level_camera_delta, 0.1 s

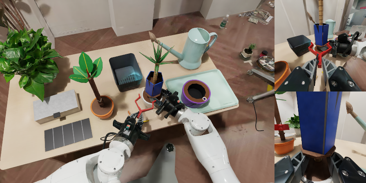R 79 726 403, -73 9 68, 68 0 73, 35. L 7 662 260, 37 42 83, 91 0 -41, 10. Camera 817, 0 87 49, 100 0 0

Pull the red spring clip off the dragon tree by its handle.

R500500500500500500501 L484509485498503500490
